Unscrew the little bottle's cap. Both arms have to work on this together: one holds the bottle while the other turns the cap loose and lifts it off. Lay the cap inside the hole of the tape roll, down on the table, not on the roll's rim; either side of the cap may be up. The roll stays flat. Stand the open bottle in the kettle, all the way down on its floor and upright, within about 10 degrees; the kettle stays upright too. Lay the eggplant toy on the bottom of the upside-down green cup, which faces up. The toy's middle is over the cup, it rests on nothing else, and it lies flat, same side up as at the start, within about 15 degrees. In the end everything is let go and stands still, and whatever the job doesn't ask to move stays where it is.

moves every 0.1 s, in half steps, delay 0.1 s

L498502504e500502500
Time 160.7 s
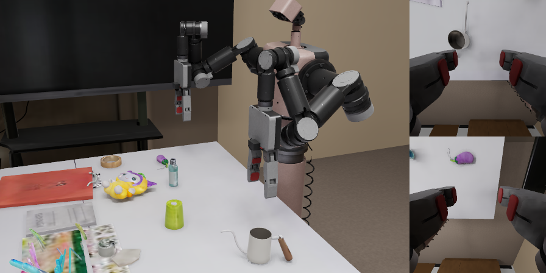C520 R475677799498600498470501595105e492624827 L546674600500600499471501596105e574622588

R500500493 L488508522506504501500e499506503
R500500493 L480518539511510502500e499514506
R501500494 L474526555514512503500e500520507
R501500494 L467532571518516505500e501526509
R500502496 L460538585523518507500e500532512
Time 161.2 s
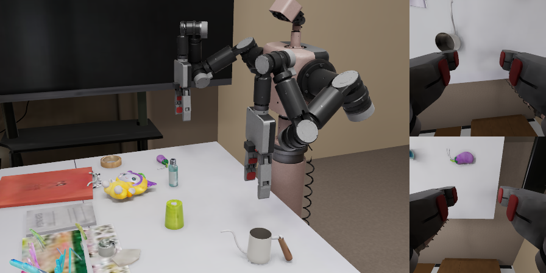C520 R475676799498600498470501595106e492624827 L542678608499600507479493597105e574624589

L454542599524520508500e501536513
L449542606525524510500e503538515
L445542611528526513500e505542518
L439542615528524518500e509548521
L435542618527524520500e511550521
